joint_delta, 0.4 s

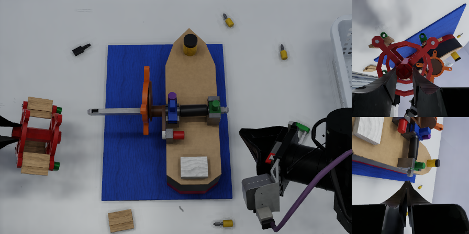R joints 20 57 29 -5 -43 -89, 256 -114 149, 33 85 -40, 54 18 83, 0. L joints 21 77 54 -53 29 -56, 263 289 126, 37 -39 -85, 86 -19 46, 22. Camera 4 4 860, 37 0 -93, 2 -100 1

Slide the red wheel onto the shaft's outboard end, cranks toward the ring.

L547594472624708534478
